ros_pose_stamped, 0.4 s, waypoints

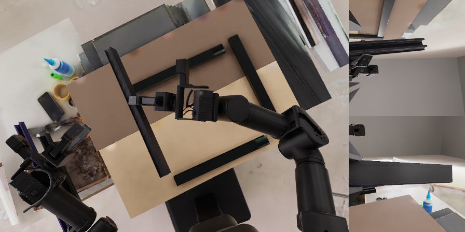R 515 77 233, 41 86 -31, -7 -30 -95, 37. L 487 243 283, 50 -85 -15, 0 -17 99, 73. Camera 396 -24 919, 5 1 -100, -35 -94 -3
right_pose: {position: {x: 0.5148, y: 0.0774, z: 0.2332}, orientation: {x: -0.794, y: 0.151, z: -0.147, w: 0.570}}
right_gripper: {position: 0.0370}
left_pose: {position: {x: 0.4869, y: 0.2427, z: 0.2830}, orientation: {x: 0.739, y: 0.167, z: 0.199, w: 0.622}}
left_gripper: {position: 0.0733}

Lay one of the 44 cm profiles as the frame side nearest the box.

right_pose: {position: {x: 0.4481, y: 0.1518, z: 0.1514}, orientation: {x: -0.925, y: 0.052, z: -0.150, w: 0.346}}
right_gripper: {position: 0.0000}
left_pose: {position: {x: 0.4869, y: 0.2425, z: 0.2830}, orientation: {x: 0.739, y: 0.168, z: 0.199, w: 0.621}}
left_gripper: {position: 0.0736}
